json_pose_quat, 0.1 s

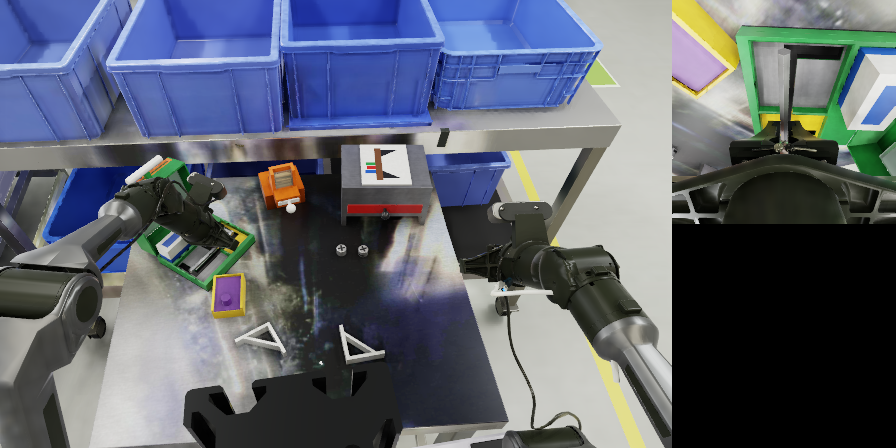R 267 -323 163, 64 -6 -76, 9 100 0, 20. L 469 146 49, 33 -27 -90, 61 79 -2, 8. Camera -116 -6 739, 65 -9 -76, -14 -99 0
{"right": {"position": [0.267, -0.323, 0.163], "rotation": [0.344, 0.041, 0.938, -0.015], "gripper": 0.020}, "left": {"position": [0.469, 0.146, 0.049], "rotation": [0.204, 0.316, 0.923, -0.078], "gripper": 0.008}}

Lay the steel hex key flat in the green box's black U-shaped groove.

{"right": {"rotation": [0.345, 0.040, 0.938, -0.015]}, "left": {"position": [0.479, 0.144, 0.050], "rotation": [0.243, 0.332, 0.907, -0.085], "gripper": 0.000}}
